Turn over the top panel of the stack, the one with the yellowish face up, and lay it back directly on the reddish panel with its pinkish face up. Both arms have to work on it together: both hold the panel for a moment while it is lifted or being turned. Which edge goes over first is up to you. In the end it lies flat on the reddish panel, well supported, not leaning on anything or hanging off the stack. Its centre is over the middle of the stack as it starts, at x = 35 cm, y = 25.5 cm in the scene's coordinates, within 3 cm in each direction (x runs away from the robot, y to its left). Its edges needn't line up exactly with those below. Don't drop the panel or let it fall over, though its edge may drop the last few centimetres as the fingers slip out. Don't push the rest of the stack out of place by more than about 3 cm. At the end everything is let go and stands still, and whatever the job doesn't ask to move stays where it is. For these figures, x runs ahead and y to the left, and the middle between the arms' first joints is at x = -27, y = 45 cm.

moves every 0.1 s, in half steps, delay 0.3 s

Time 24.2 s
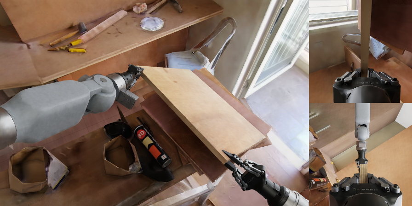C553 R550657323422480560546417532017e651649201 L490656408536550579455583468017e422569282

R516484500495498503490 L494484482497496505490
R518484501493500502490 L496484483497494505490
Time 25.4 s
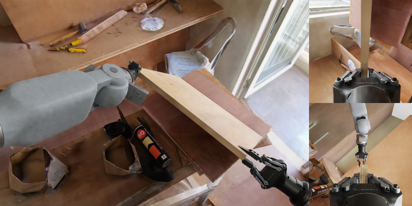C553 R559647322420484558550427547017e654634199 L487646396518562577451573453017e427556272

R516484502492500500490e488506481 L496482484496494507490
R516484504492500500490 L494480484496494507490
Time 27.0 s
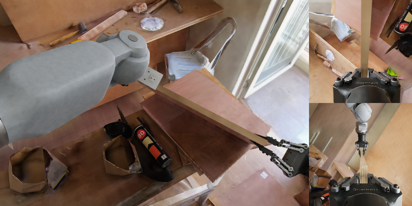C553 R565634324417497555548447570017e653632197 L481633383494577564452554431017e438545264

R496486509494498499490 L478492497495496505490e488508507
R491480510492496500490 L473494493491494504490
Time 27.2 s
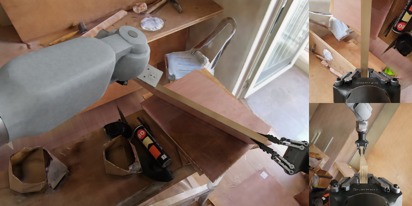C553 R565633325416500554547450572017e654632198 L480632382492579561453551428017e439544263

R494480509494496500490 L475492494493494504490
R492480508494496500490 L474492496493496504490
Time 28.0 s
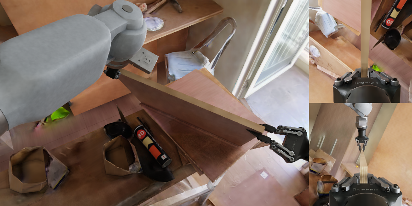C553 R562628329414505550544460580017e658630207 L472627379485584552456542420021e440544264

R500490500 L494514484493500502505
R500490500 L494506482
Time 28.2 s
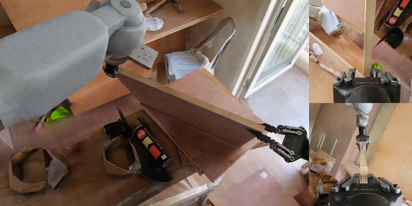C553 R562628329414505550544460580017e659630207 L472625380485583554457544421050e438545264

R500490500 L496500483
R500492500 L496504483
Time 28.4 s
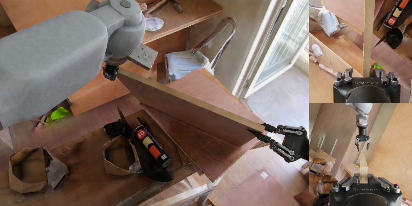C553 R562628329414505550544460580017e659630207 L472625379485584553457543421060e438545263

R500492500 L496506484495502503500
R500494500 L496508484495502503500e489506503
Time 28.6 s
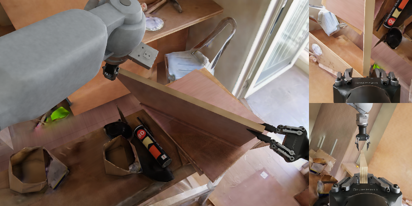C553 R562628329413505550544460580017e659630207 L473623378485583553457543420060e438544263

R500494500 L494510484495500503500e486508505
R500494500 L495514486495500503500
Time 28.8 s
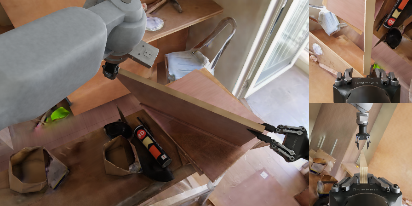C553 R562628329413505550544460580017e659630207 L473622378485583553457543421060e438544262

R500494500 L495516486495500505500
R500494500 L493514486495500505500
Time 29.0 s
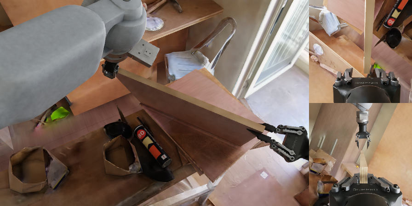C553 R562628329413505550544460580017e659630207 L473620377485583554457544421060e437544261

R500494500 L495512486495502503500
R501496502 L495512488495502503500
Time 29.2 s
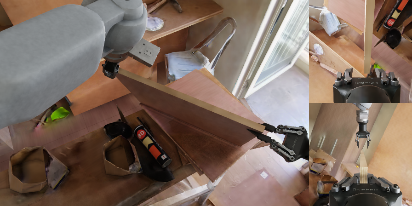C553 R562627329413505550544460580017e659630207 L473619376485583553457543421060e436544261

R501496502 L493512488495500503500
L493512486495500503500
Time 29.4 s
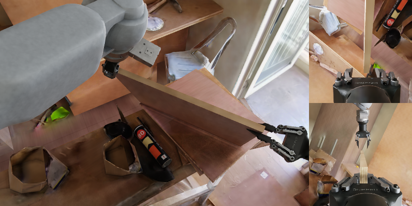C553 R562627329413505550544460580017e659630207 L473619376485583554457543421060e436544261

L495512486495500503500
L495512486495500503500
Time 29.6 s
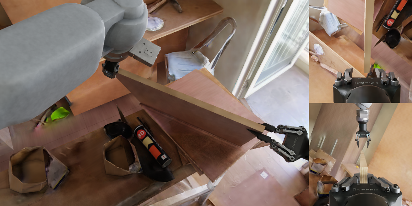C553 R562627329413505550544459580017e659630207 L474618375485583554457543421060e436544260

L493512488495500503500e492506506
L493512488495500503500e492506506
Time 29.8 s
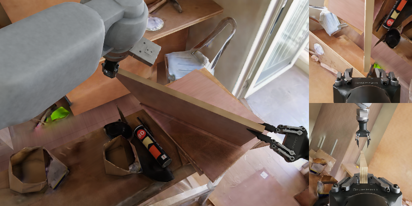C553 R562627329413505550544459580017e659630207 L474617375485583554457544421060e436543260

L494518490493502502500
L494520490493502504500
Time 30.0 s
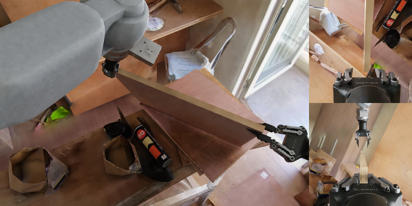C553 R562627329413505550544459580017e659630207 L474616374485583554457544421060e436543259

L491520494495500503500
L491520494
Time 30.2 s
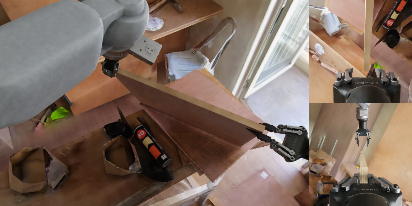C553 R562627329413505550544459580017e659630208 L474615374485583554457544421060e435544259

L491520494
L491522494495500503500
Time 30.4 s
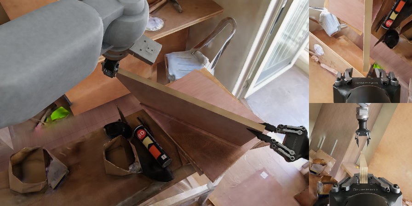C553 R562627329413505550544459580017e659630208 L474615373486583553457543421060e435544259

L491520494495500503500
L491520494495500503500
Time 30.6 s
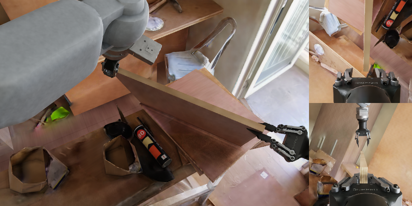C553 R562627329413505550544459580017e659630208 L474615374486583553457543421060e435544259

L491522494495500505500
L491520494495500505500
L492520492495500503500
L491520494
L491520494495500503500
L493520494495500503500
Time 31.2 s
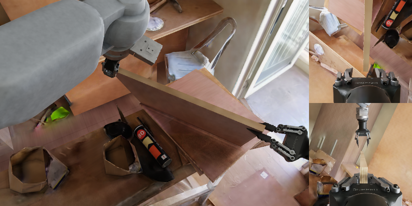C553 R562627329413505550544459580017e659630208 L474615374485583553457543421060e436544259

L493520494495500503500
R499496504496502501490 L493520494495500503500
R500490510491504502490 L493520494495500503500
R498484516486506505490 L493520494495500503500
R497480520483508508490 L493518494
R498478526479512511490 L495512495
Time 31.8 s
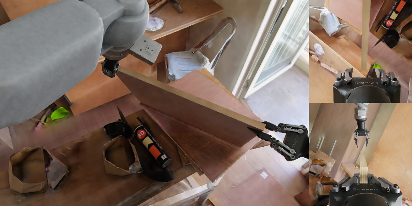C553 R562626330414505551545462580017e659630208 L474616374485583553457543421060e435544259

R500476531474514512490 L497506497
R506482533476512515490 L496504499
